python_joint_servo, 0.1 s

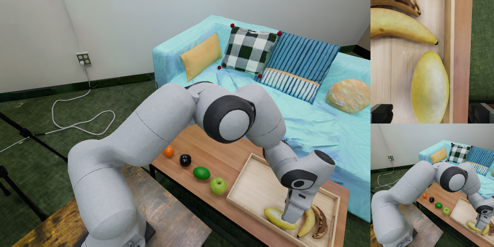R joints -16 54 -26 -97 15 135 82, 465 -411 103, -26 -3 -96, -96 -13 27, 77. Camera -42 -296 901, 53 45 -72, 66 -75 2
arm.servo_j([-0.272, 0.947, -0.448, -1.691, 0.260, 2.355, 1.434])
arm.gripper.move(0.077)

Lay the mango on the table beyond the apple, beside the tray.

arm.servo_j([-0.320, 1.054, -0.416, -1.617, 0.277, 2.400, 1.422])
arm.gripper.move(0.078)
